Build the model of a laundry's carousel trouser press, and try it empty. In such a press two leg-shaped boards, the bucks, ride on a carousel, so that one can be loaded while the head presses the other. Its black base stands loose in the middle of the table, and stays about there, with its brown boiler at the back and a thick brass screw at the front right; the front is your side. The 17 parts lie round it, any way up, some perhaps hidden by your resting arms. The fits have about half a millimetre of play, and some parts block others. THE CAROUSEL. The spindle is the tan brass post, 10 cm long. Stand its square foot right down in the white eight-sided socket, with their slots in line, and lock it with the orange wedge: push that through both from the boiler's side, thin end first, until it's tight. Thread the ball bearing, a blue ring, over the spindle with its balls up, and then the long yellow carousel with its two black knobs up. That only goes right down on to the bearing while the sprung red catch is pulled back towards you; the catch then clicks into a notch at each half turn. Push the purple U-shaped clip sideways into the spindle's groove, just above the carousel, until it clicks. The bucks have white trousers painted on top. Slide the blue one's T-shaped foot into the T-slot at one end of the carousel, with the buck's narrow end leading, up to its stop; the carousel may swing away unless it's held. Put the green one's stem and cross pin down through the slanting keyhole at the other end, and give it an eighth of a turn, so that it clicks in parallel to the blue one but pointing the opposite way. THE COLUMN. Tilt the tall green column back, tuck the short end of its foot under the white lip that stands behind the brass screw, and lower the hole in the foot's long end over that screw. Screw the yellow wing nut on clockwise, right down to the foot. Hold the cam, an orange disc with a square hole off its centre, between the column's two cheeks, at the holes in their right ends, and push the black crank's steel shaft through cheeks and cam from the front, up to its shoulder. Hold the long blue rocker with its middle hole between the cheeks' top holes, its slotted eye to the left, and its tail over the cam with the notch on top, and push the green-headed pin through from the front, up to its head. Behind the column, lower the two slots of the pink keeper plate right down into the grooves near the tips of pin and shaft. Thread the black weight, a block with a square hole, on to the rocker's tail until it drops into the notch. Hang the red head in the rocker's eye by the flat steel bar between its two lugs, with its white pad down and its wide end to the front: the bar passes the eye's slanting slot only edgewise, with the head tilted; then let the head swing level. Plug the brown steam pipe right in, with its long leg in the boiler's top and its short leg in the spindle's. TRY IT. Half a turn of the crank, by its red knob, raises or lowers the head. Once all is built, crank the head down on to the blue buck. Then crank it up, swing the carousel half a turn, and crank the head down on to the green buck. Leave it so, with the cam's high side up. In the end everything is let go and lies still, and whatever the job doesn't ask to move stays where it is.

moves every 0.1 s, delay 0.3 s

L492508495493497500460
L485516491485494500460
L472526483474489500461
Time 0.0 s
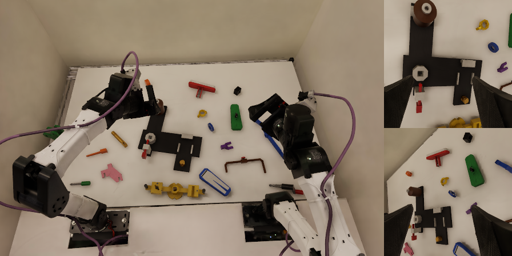C560 R552667361493541591577561478083 L457689377531570564593465493083

L463531479465485500487
L458528482462481499492
L456524485462479498500
L455523487462478498500
L455523486462477498500
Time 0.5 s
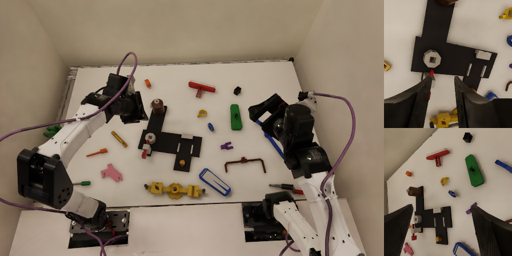C560 R552667361493541591577561478083 L446699373522587544594469515032

L456522489463478498500
L457521491463478498500
L460520497468479498500
L462520502472481498500
L470520501479484498500
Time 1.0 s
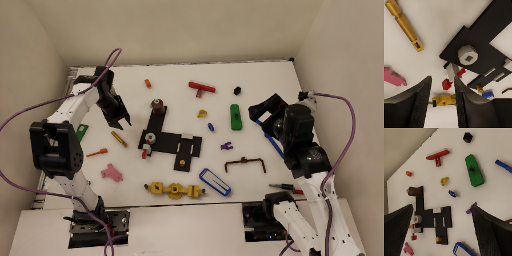C560 R552667361493541591577561478083 L427711373514599507584484552032

L476520501483487498500
L485515495487491498500
L492510493489493498500
L497502492493495498500
L499496494495496498500
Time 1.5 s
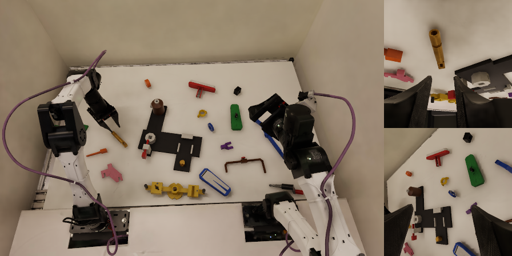C560 R552667361493541591577561478083 L414722377516598486572498569032

L499494495496497498500
L499494495496497498500
L499494495496497498500
L499494496497497498500
L500495497497497499500
L500497497498498499500
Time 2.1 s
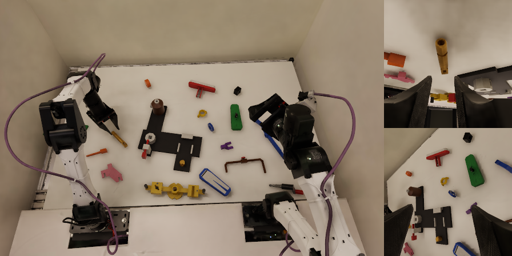C560 R552667361493541591577561478083 L414724376516597482571501570032

L501498498
hold
hold
hold
hold
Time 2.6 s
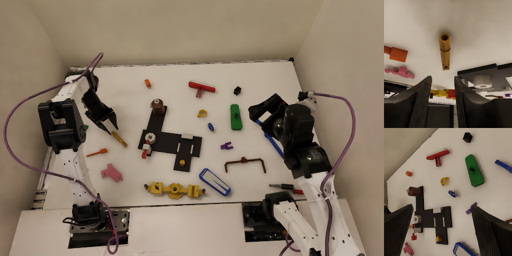C560 R552667361493541591577561478083 L414723375518596480569502572032

hold
L501506502499500502500
L502512503498500505500
L504519504497500506500
L505522504498501506500
L505521506500501506500
L505516507502502505500
L504514503501502504500
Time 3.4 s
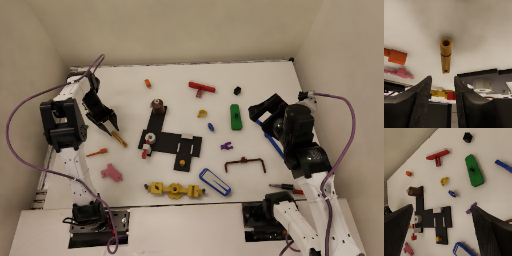C560 R552667361493541591577561478083 L414727375517596476567506574032

L503513498500502504500
L503514495499502503500
L503514492498502503500
L504512492498503503500
L504512492498503503500
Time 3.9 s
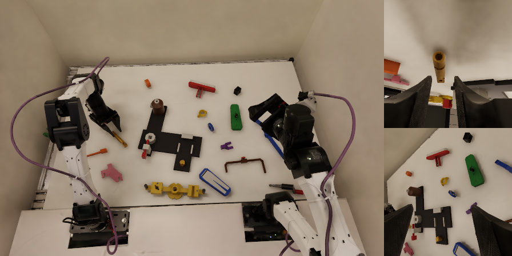C560 R552667361493541591577561478083 L415730377515596477567507574032

L504512490497503502500
L504511491497503502500
L503509492498503502500
L502507494499503502500
L502507494499503503500
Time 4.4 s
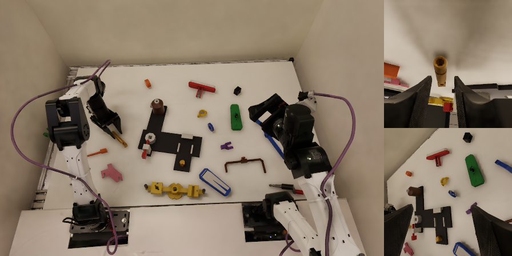C560 R552667361493541591577561478083 L415732375515596476567508574032

L502506495499503503500
L502505495499503503500
L502504496499502502500
L501502498
hold
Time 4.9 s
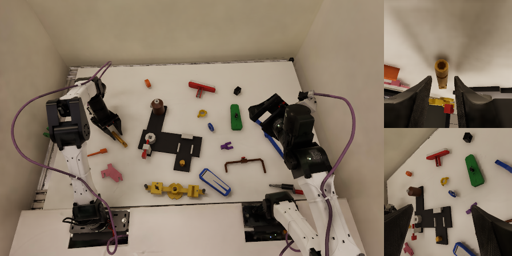C560 R552667361493541591577561478083 L415734374514596474568510573032

hold
hold
hold
L500499500500500500474
L501499500500500500474
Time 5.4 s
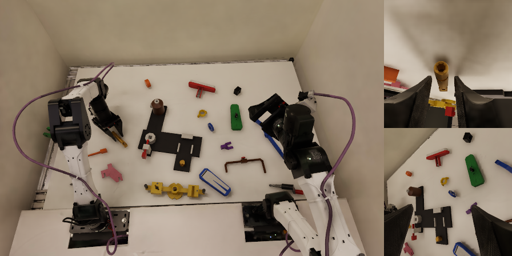C560 R552667361493541591577561478083 L416735374512596474568511572032

L500499500500500500483
L501499500500500500491
L501499500500500500491
L501500500500500500491
L501499500
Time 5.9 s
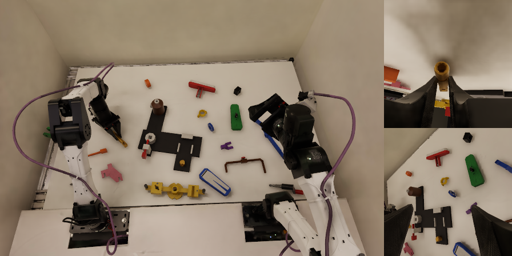C560 R552667361493541591577561478083 L416735374512596474568511572016

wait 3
L500490497499500500490
L500480495498499500490
L496470513507497505490
L493461533517496510490
L500451549530495514490
L508445557538496515490
L516439558543497514490
L519439557545497512490
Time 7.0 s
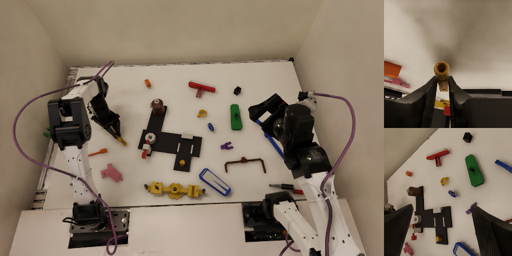C560 R552667361493541591577561478083 L415730378506598480566511575016

L521441554545503510490
L522440555546508509490
L525451546544516510490
L528461537541522512490
L530469525539525515490
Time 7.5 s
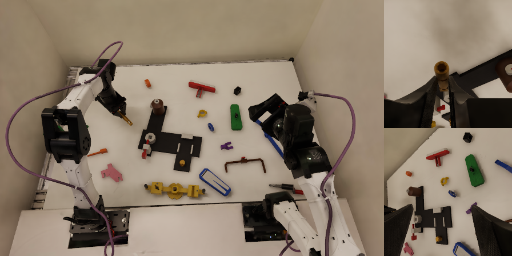C560 R552667361493541591577561478083 L425711392492596526568486572016

L531468523539526516490
L531463520542526516490
L531455519544525515490
L529449514547524514490
L529444510548522514490
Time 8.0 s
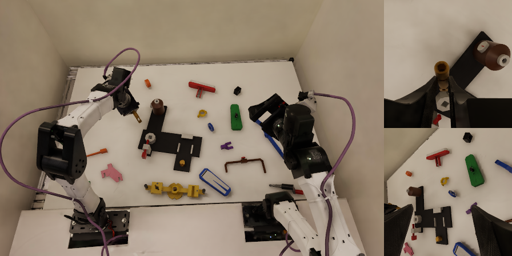C560 R552667361493541591577561478083 L438710391493582557589479541016

L526444500548520512490
L524445492547518511490
L519449485543515508490
L515452481540513505490
L511462484533509501490
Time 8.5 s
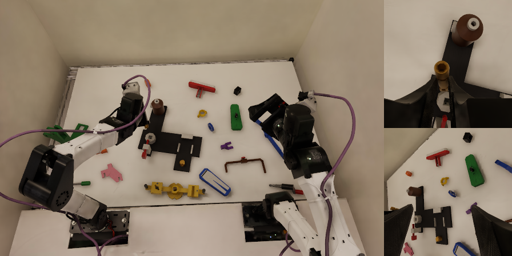C560 R552667361493541591577561478083 L448708381505556583599488502016

L508471486527507499490
L504480497520503498490
L502486505514501498490
L502481511512499497490
L502481512511499497490
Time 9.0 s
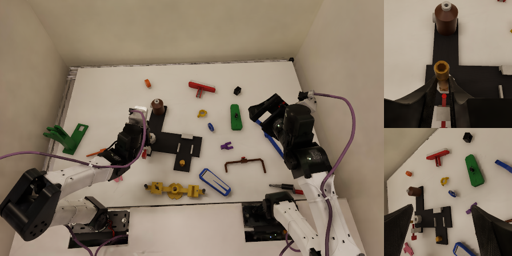C560 R552667361493541591577561478083 L452709368516537591598499483016

L502480511510499497490
L502478511510499497490
L502478511510499497490
L502478511510499496490
L502478510509499496490
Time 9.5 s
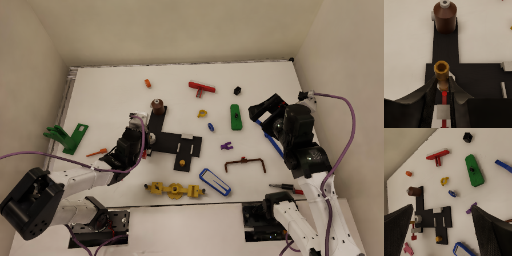C560 R552667361493541591577561478083 L451710368516535592598500482016

L503481509508499496490
L503485507506499496490
L503488505505499497490
L502492503503500498490
L502495502
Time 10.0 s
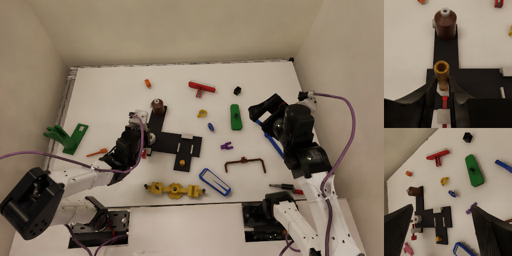C560 R552667361493541591577561478083 L452707370516530594599500483016

L501498501
hold
hold
hold
hold
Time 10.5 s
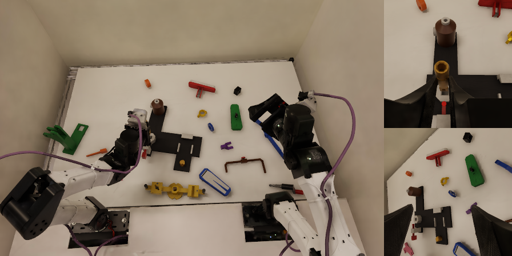C560 R552667361493541591577561478083 L452705371516527595599499483016

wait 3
L500504500
L498507501498501500490
L497508501
L498509500
L499510499
L499510499
L498510498
L498509497
L498509497
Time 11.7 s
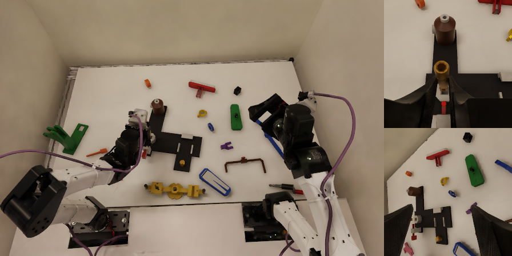C560 R552667361493541591577561478083 L452707371517528594598499483016

L497511496
L497511496
L497510495
L497509496
L497508496
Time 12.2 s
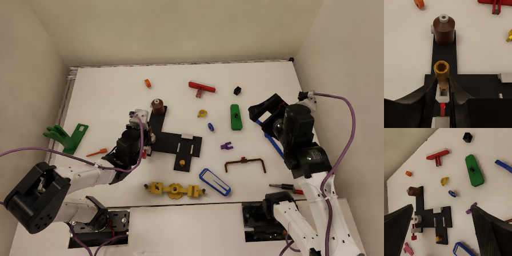C560 R552667361493541591577561478083 L453708372517528595598499483016

L497509496
L497509496
L497508496
L499504498
hold
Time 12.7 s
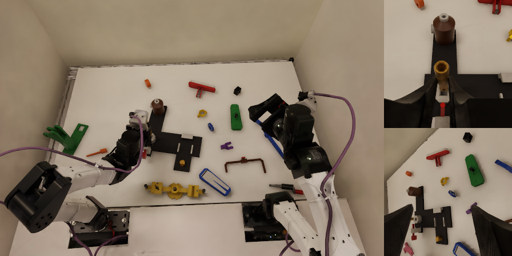C560 R552667361493541591577561478083 L452709371517528595598499483016

hold
hold
hold
hold
hold
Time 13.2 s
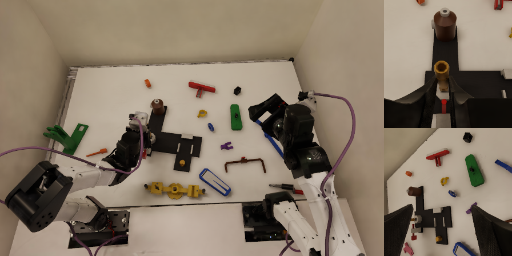C560 R552667361493541591577561478083 L452710371517528594598499483016

L500502500
L500503500
L500504499
L500504499
L500503499
L500503500
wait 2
